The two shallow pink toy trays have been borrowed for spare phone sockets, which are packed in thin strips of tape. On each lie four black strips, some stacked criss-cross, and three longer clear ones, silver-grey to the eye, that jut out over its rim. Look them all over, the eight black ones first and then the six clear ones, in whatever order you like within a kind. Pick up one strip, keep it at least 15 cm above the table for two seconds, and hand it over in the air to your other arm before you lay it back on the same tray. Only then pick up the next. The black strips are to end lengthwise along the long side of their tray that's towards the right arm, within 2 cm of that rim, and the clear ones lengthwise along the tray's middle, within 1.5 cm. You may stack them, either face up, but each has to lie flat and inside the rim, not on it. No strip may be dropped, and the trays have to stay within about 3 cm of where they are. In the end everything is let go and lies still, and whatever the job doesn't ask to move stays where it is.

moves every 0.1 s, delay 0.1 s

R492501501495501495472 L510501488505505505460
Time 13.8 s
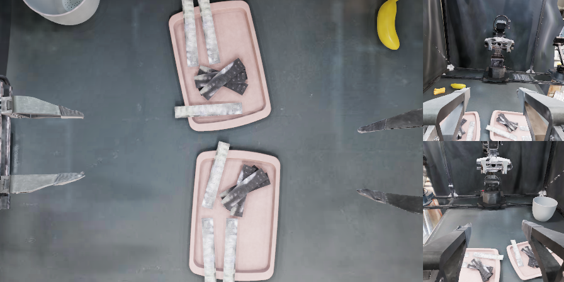C587 R539639250400501501501500600063 L460639254600501503497505600063

R484502503491502490472 L519501475510510510460
R473501505484504484483 L531499461517515516465
R466502506480505480500 L537499454522518519485
R462505510475509475500 L542504450528521522495
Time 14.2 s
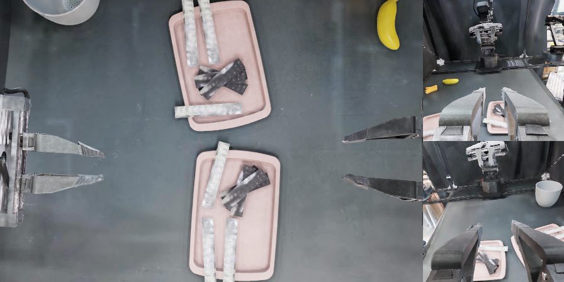C587 R531643252402520503506516599035 L468643243597521490513489599016

R459507512473512472500 L544508449532523523500
R459511514474516470500 L546514454535525525500
R460513515474518469500 L546517459536526526500
R465515517475522468500 L545524474537525527500
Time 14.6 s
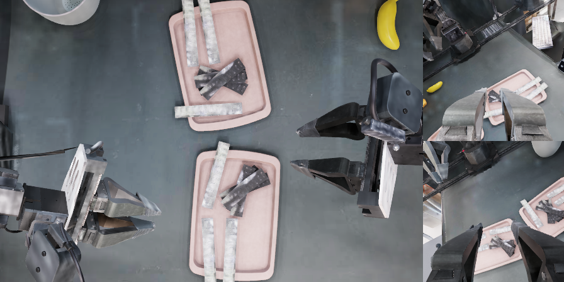C587 R518649255418557506535543583035 L484652228579559482549458576016

R468518518474525467500 L543527484537525527500
R474519518477528467500 L540531502535524528500
R479519518479530468500 L537531514533523528500
R485516517483530470500 L531530527529520528500
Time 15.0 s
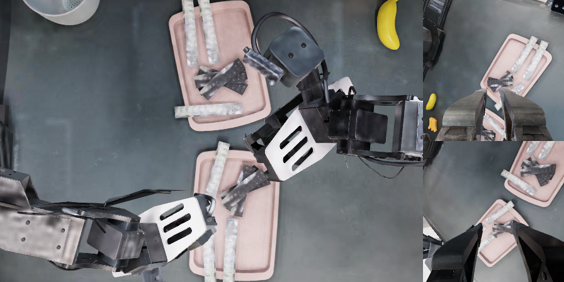C587 R509659261452588505578539548035 L498667227546589496584458533016

R489514516486529471500 L527527538527517528500
R493511514490526475500 L520522542522514526500
R496509513493524477500 L515518542519512524500
R498504511495520482500 L509510536513509519500
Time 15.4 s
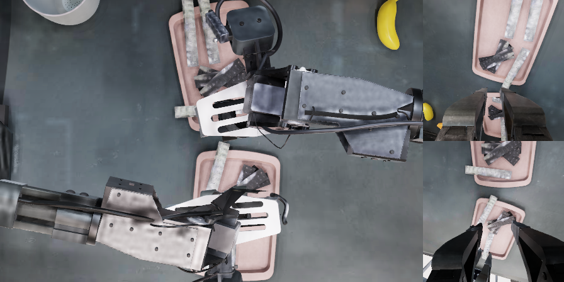C587 R506668265488599501599512512035 L505682241512597519599486505016

R500500510497517486500 L506505529510507515500
R500494507499510493500 L504494517505504507500
R500490504500504499500 L503487507
R500488502 L503483501
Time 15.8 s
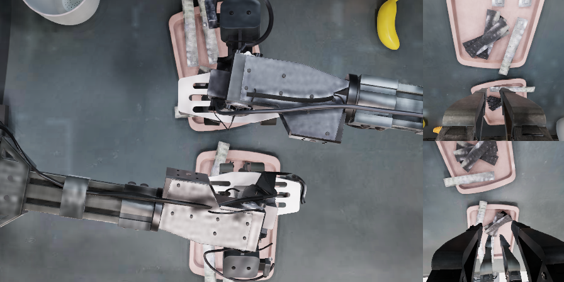C587 R506671267503600499600497498035 L506687248498596527600502499016

R499487502 L503484500499500497500
R499487502501500503500 L502484500499500497500
R499487502 L502483499499500496500
R499488502 L502485499500500497500
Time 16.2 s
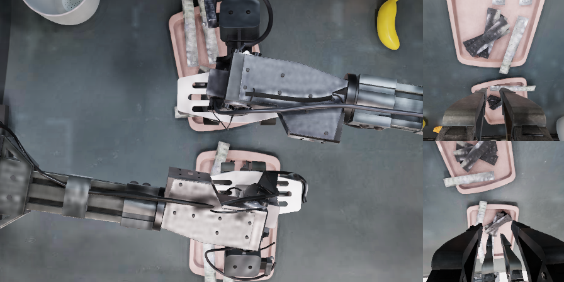C587 R506670267502600499600498498035 L506687248498596527600502499016

R500490502 L502485499500500497500
R501492502 L501489500
R500495501 L500494500
R500497500 L500498500
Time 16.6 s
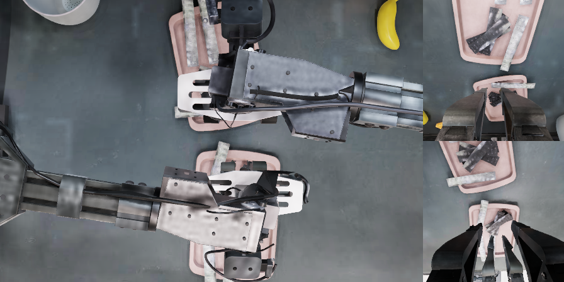C587 R506668268500600499600500498035 L506683248500596527600500499016

hold
hold
hold
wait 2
R499503500500496500500 L499494495499502500531
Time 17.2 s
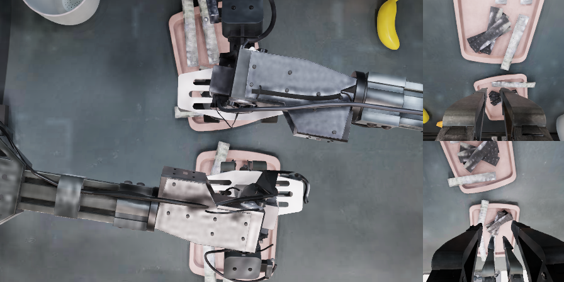C587 R506668268500600500600500498035 L506683248501596527600500499016

R499505501500492500500 L498487491499503500531
R497510503500483500500 L496477485500505500519
R495515505500475499500 L496468479500507500500
R494523508500467498500 L497470480500507500500
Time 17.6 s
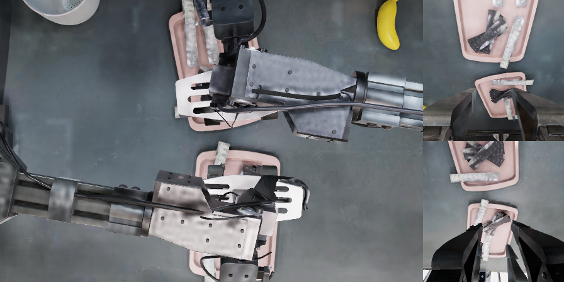C587 R505668268499600500598501518035 L506677245502596527600500494046

R493529510500461498500 L497475483499506500500
R491532512500455499500 L498486490500503500500
R490535512500452498500 L499493495
R490538512500448498500 L500498497
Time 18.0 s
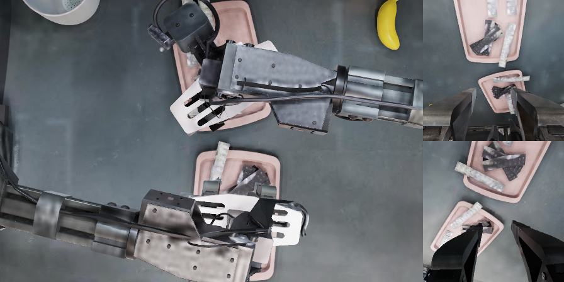C587 R502676272499600500573501568035 L504671241503596527599500489046

R489538511500446498500 L501499498
R488537512500446499500 L501499498
R488536512500446499500
R488535511499448499500
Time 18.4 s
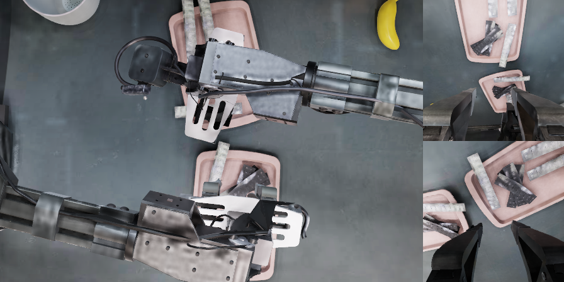C587 R498688276500600501510499599035 L505670241503596527599500489046

R489534512499451499500
R490532510499456499500
R491529509499459499500
R493525507499467499500
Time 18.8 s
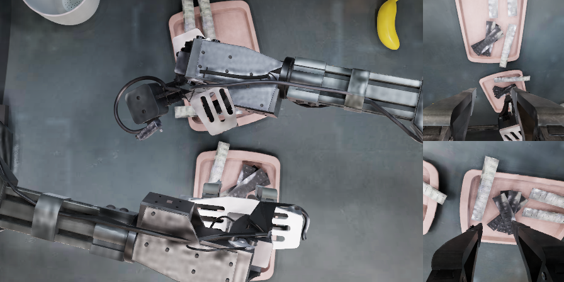C587 R494697280501600501452500588035 L505670241503596527599499489046

R495522505499473499500
R497517503499483499500
R498513502499490499500
R500509500499496499500
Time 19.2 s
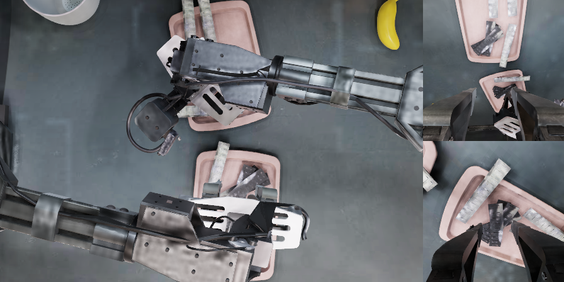C587 R492701281501600501431500572035 L505670241503596527599499489046

R501508500
R501507500
R501507500
R501507500
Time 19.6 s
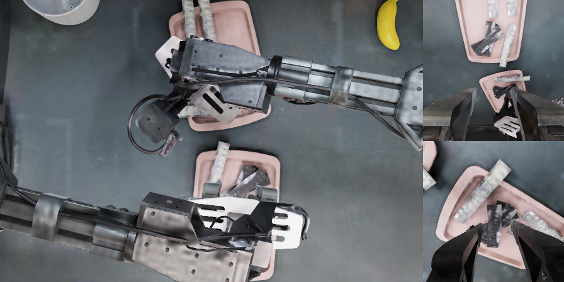C587 R492701281501600501430500571035 L505670241503596527599500489046

R501505499
R500502499
hold
R500502499
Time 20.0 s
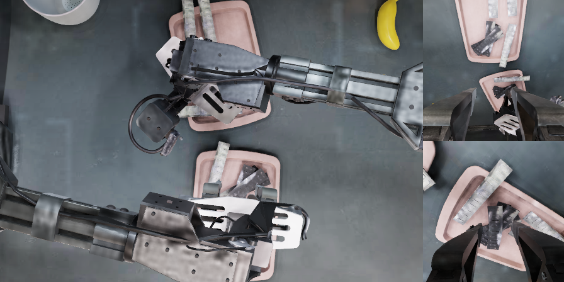C587 R492703281501600500430501571035 L505670241503596527599500489046

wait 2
R500503499
R500506500
R500511500
R501515499
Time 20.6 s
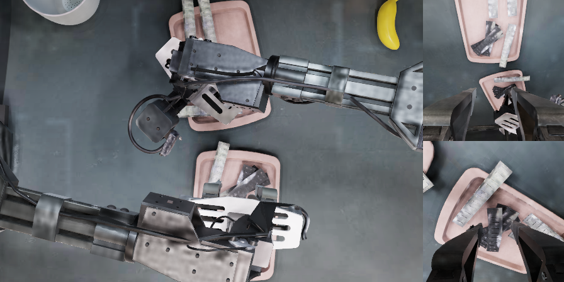C587 R491704281501600500430500571035 L505670241503596527599500489046

R503516500
R504515499
R504510498
R504506499
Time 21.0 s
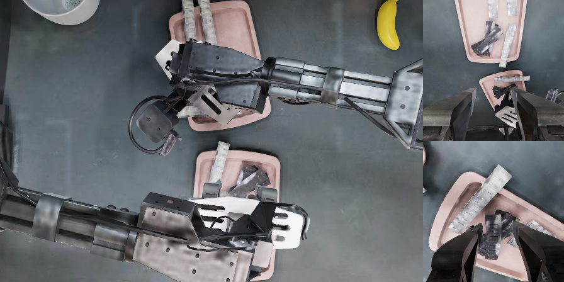C587 R491707282500600500430500571035 L505670241503596527599500489046

R504504499
R504504499
R503503500
R502501500
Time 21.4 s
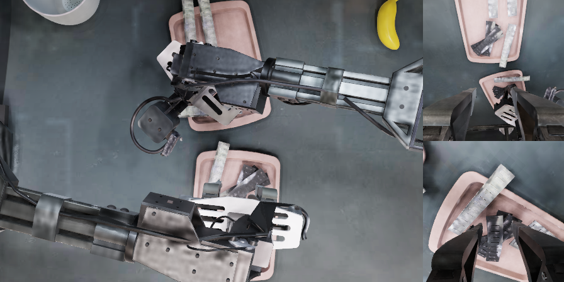C587 R492708281501600500430501571035 L505670241503596527599500489046

hold
hold
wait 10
R500500500500500501480
R500500500500500500480
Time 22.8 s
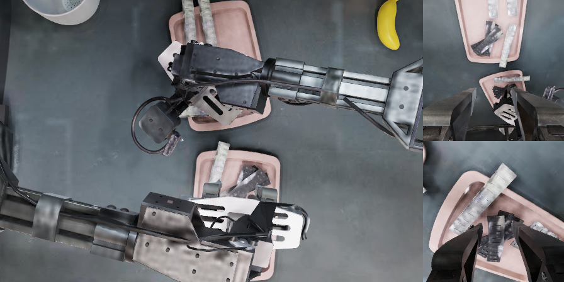C587 R492709281501600500430501571026 L505670241503596527599500489046

R499498500500500501489
R499498500500500501494
R499499500500500500494
R500499500500500500494
R499493500500500501504
R499488501
R499478499500502501500
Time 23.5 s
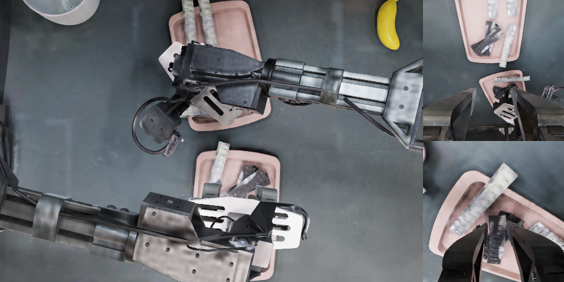C587 R493709281502600500430502571021 L505670241503596527599500489046

R499469499500505501500
R499465497500514502500
R501467496500522502500
R502470494500531502500
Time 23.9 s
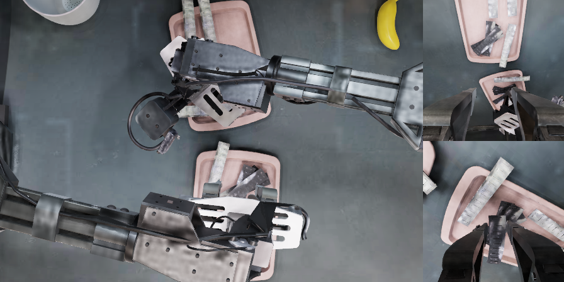C587 R494701281503600499442502581021 L505670241503596527599500489046

R503472493501537502500
R505472490501543501500
R507471487501547501500
R510471486500551501500
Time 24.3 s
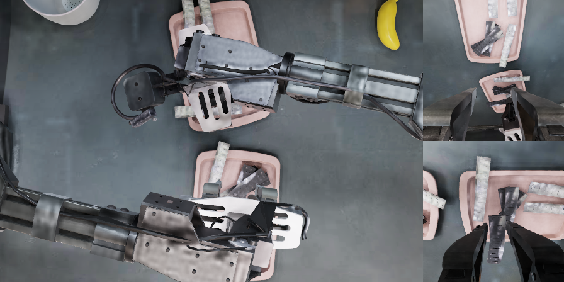C587 R496692279502600499493501600021 L505670241503596527599500489046

R511471485500552501500
R511471485500554501500
R511472484500554500500
R511473484500552500500
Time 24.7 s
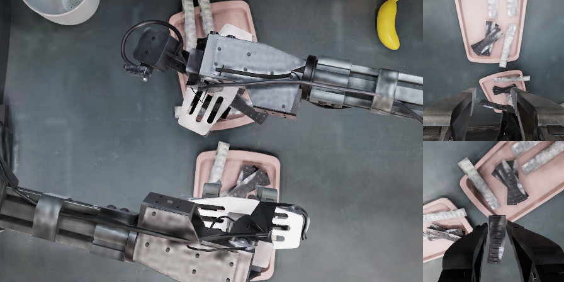C587 R500683275501600499560501580021 L505670241503596527599500489046

R511474485500551500500
R510475487501546500500
R509477487501542500500
R508481489501536500500
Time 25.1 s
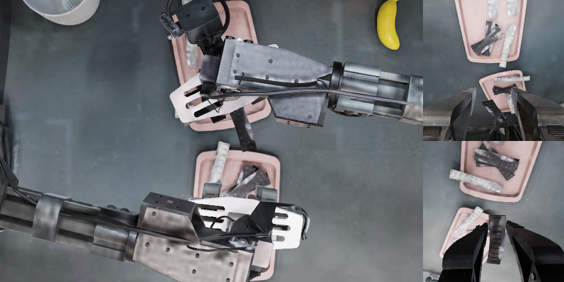C587 R504675271500600499596500529021 L505670241503596527599500489046

R507484490501530500500 L500501500
R506490492500520499500 L500503502
R504493494501513499500 L500504503
R502497496501506499500 L499506509
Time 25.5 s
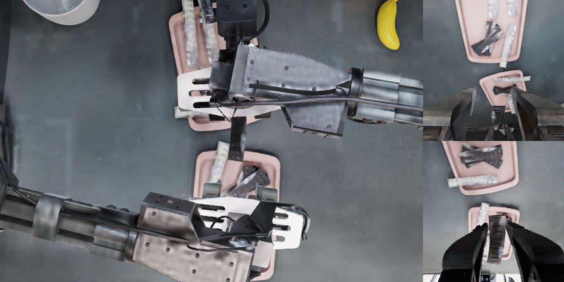C587 R506671269500600499600500499021 L505671241504596527599499489046

R501498498 L499506514
R500499498 L499503520
R500499498 L499500524
R500499498 L499498525
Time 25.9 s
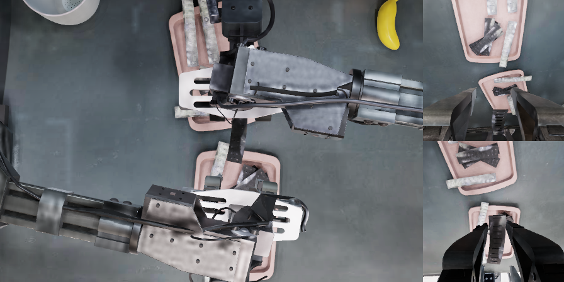C587 R506671268500600499600500498021 L505674245502596527599501488046

R500499498 L499495526
R500499498 L499494523
L498494520
L498495514
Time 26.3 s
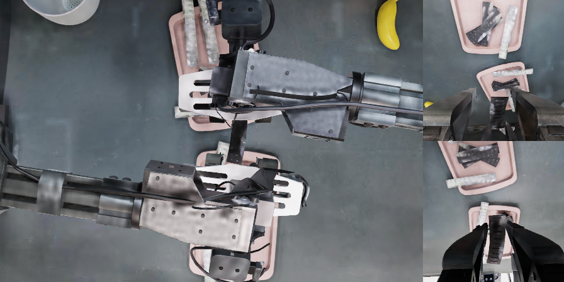C587 R506670268500600500600500498021 L505674251502596527599501488046

L498495509
L498495506
L498495504
L498495504
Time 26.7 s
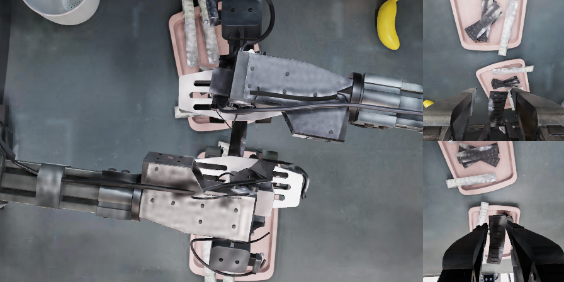C587 R506670268500600500600500498021 L505673253503596527599501488046

L499496504
L499498503
hold
hold
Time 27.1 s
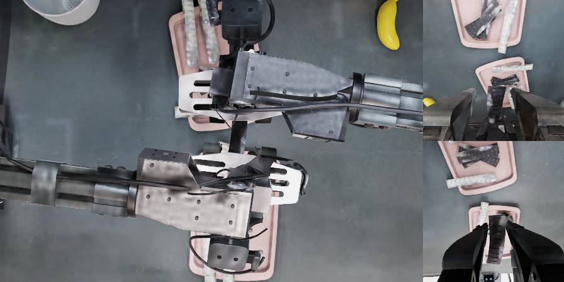C587 R506670268500600500600500498021 L505672254503596527599500489046

hold
hold
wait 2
L500500499499500500468
L500500499499500500469
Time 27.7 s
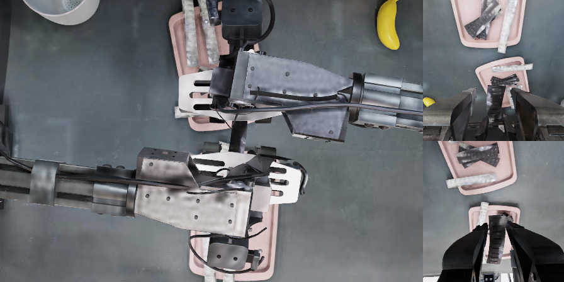C587 R506670268500600500600500498021 L505672254503596527599500489034

L500501500500500500481
L501500500500500500495
hold
hold
L501500500500500499506
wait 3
R500499500500500501522
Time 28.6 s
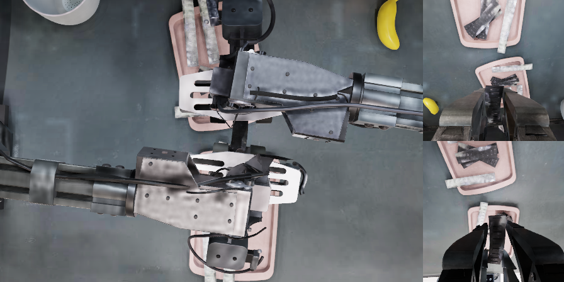C587 R506670268501600500600499498021 L505672254503596527599500488020

R500500500500500500522
R501500500500500500514
R502501500 L498500500
hold
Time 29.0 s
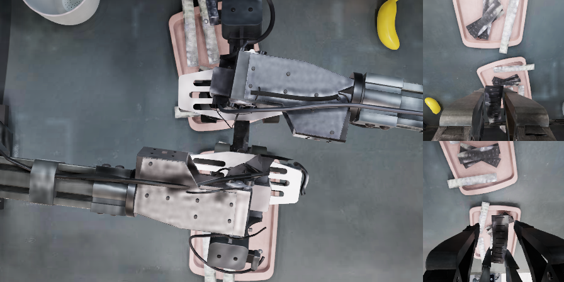C587 R505670268500600500600500498042 L505672254504596526599499488019

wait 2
R501500500
R500499500 L500501500
R500495508 L500505499
R500492516 L500510499
R496498535500495501500 L501518509500497498500
R493506552500491501500 L502524519499495496500
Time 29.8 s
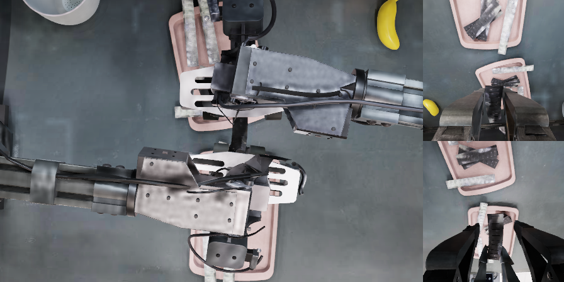C587 R506668271500600500600500501042 L505676254504596526599499489019

R486526567501481500500 L503529538499492493500
R480538575502472500500 L504532552500490491500
R474549578503465500492 L504535563500488490500
R472553580503461501492 L504538566501487489500
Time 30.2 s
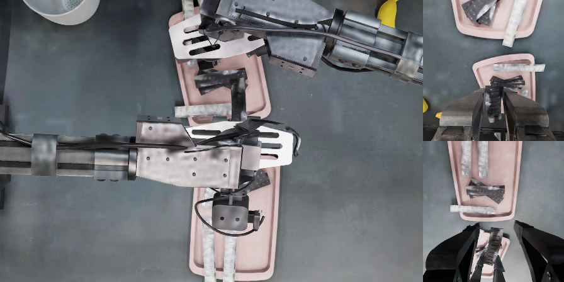C587 R501678295499600501594500534039 L506687270510596526600490499019

R473552576503462502495 L505538565501487489500
R475547572503465502500 L505538562501488490500
R481534557502475502500 L503538552501491493500
R487524545501483502500 L502538542501492495500
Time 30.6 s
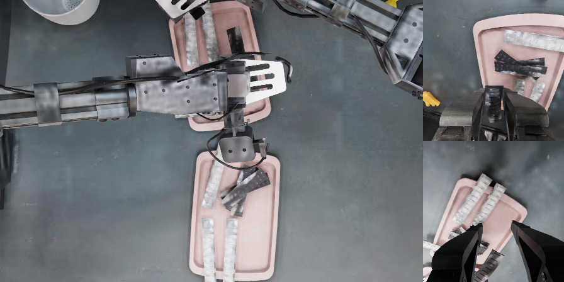C587 R492695320497600503570500572035 L507697292519594530596477514019

R492511526500492502500 L502532525500495497500
R496505512500497501500 L501528512
R497500504 L500524503
R497500502 L499523500
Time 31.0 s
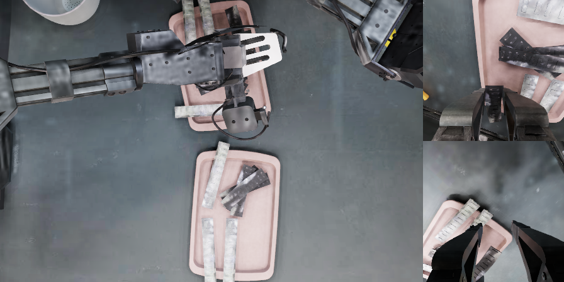C587 R491698326497600503565500576035 L508704299521593530595473517019

R498500502 L499520499
R498500502 L499518499
R498500501 L499515499
R499500501 L499512499
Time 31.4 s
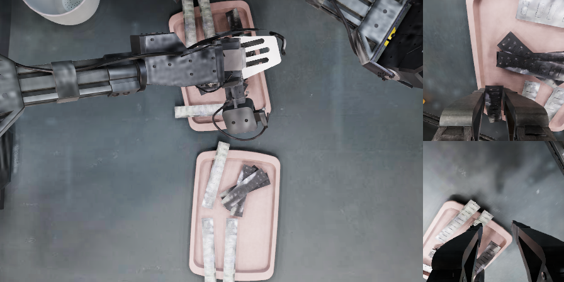C587 R491698326496600503565500576035 L508707299521593530595473517019

L499511499
L499510499
L499510499
L499509499
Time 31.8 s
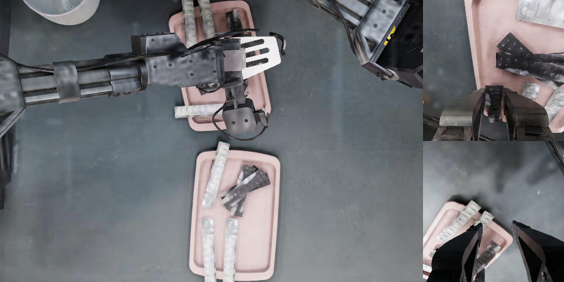C587 R490698326496600503564501576035 L508708299521593530595473517019

L500507499
L500504499
L500502500
hold
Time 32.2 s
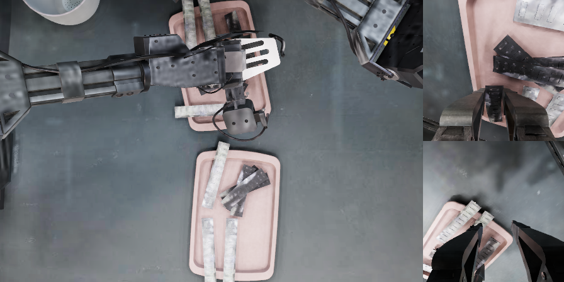C587 R490697326496600503564501576035 L507710299520593530595474518019

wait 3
L502500500
L504500500
L506498499501501499500
L507498499
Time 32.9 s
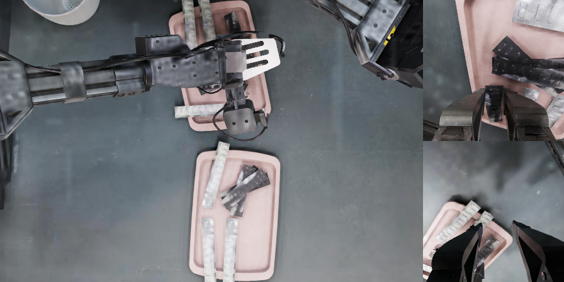C587 R490697326496600503565501576035 L507710299519593530595475518019

L506497499
L506497498
L505497498
L504496498
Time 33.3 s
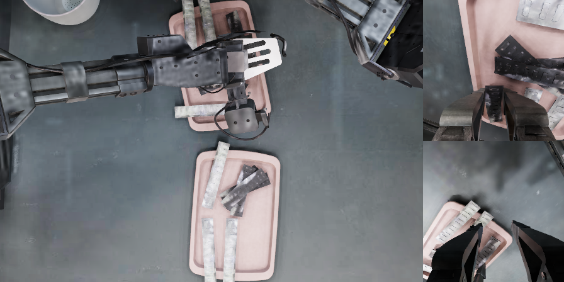C587 R490697326496600503565501576035 L508710299520593531595474517019

L504497498
L504497498
L503498497
L502499498
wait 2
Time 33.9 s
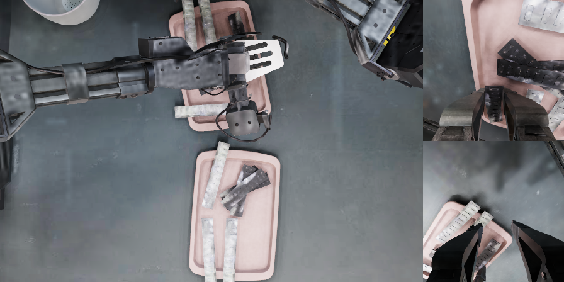C587 R490697326496600503565501576035 L509710298520593531595474517019

hold
hold
L500500501500500500514
L500500500500500500509
hold
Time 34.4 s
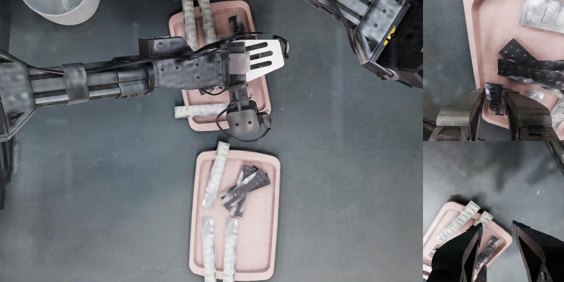C587 R490697326496600503565501576035 L509710298520593531595474517029

hold
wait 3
L500496499
L499491499
L497483496
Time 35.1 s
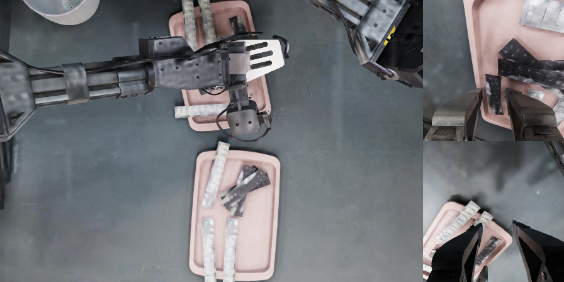C587 R490697326496600503565501576035 L509710298520593531595474517028

L497475492500501500500
R500502492500495500500 L498466479500503501500
R501503483500489499500 L499463469499505502500
R499501464499478499500 L499461455499507504518
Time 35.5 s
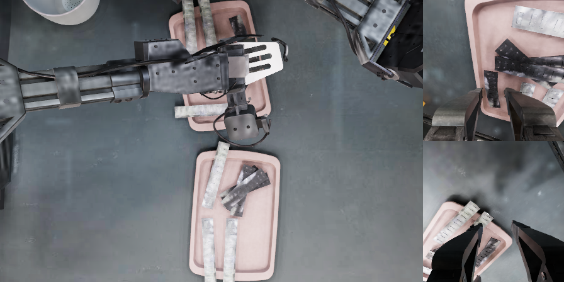C587 R492701325498600502561500579035 L507703293517594530596477516028

R496495449500470500500 L498460447499509505518
R494497435499463500500 L497457438499510506511
R495500428499460499500 L496454434499510507500
R497500431500461499500 L495453433499510508500
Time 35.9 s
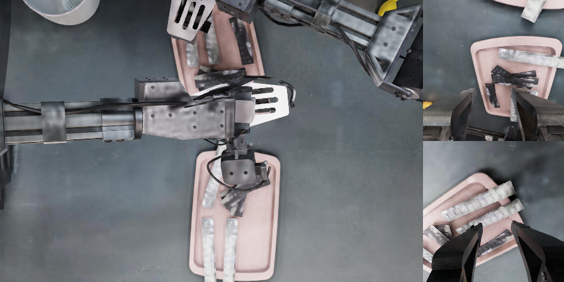C587 R491703307499600499522501597035 L507691273512595528599486506046

R498501436500463499500 L495454433500511508500
R499498451500472499500 L495456437500510507500
R500498464500480499500 L495461442500509507500
R501496481500490500500 L495472454500508507500
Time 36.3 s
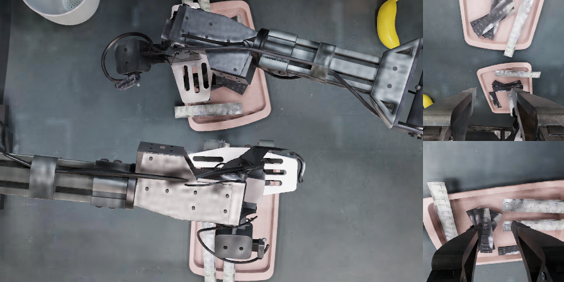C587 R489706288502600499485501599035 L506676251507596527600494495046

R501493492501496501500 L495479464500506506500
R501492497 L496488479500504504500
R501493497 L498494490500502502500
R501493498 L499498497
